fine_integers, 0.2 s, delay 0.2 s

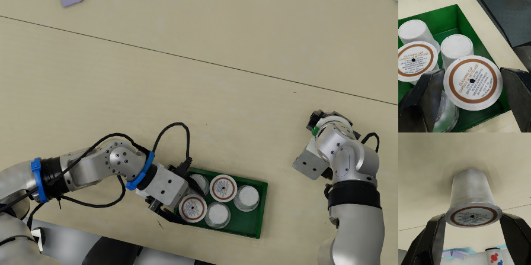R 415 -209 48, 48 -10 -87, 26 97 3, 51. L 182 -7 59, -21 -83 -51, -97 25 -1, 51. Camera 133 -35 846, 23 7 -97, 31 -95 0
41509,-20892,4848,3512,26057,-529,5086,18174,-701,5878,13481,-17510,7781,5073

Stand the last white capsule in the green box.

41327,-21130,4453,3425,26132,-768,4222,17782,-711,5575,13492,-17475,7553,6330
